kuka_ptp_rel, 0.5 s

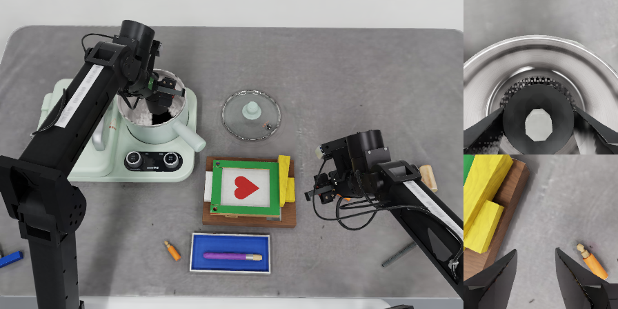R joints 11 81 53 -38 -13 -6, 308 -212 76, 29 25 -92, 36 -92 -13, 33. L joints -15 123 118 -59 0 -1, 507 175 135, 40 -10 -91, -24 -97 0, 52. Camera 8 12 849, 44 -2 -90, 1 -100 3

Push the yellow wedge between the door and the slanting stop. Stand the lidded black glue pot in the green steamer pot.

R: PTP_REL {A1 -20.26, A2 -2.21, A3 -8.73, A4 3.53, A5 -20.26, A6 -33.42}
R: GRIP(32.4)
L: PTP_REL {A1 0.07, A2 -0.30, A3 -5.04, A4 4.75, A5 0.00, A6 0.05}
L: GRIP(10.9)
